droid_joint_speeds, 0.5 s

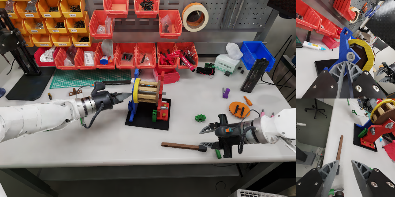R joints 6 -16 -10 -105 36 5 53, 442 -138 74, 22 65 -73, 93 8 36, 34. L joints -26 -47 77 -77 -150 -11 -57, 593 170 121, 58 -80 -16, -59 -55 59, 0. Camera 85 38 672, 67 7 -74, 10 -99 0

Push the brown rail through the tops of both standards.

[-0.03, -0.11, -0.02, 0.33, 0.25, 0.06, 0.30, 0.60, 0.00, 0.00, 0.00, 0.00, 0.00, 0.00, 0.00, 1.00]
